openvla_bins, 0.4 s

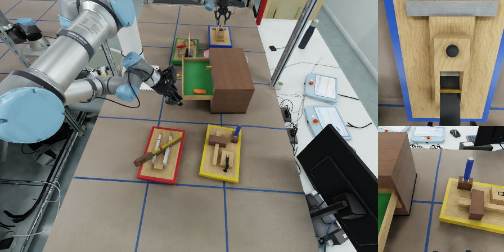R -45 -125 977, 61 45 66, 1 82 -57, 37. L 276 -864 1638, -3 89 46, 100 4 0, 48. Camera 1006, 1 -57 -82

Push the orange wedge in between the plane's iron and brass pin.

128 128 128 128 128 128 106 128 126 125 128 128 128 140
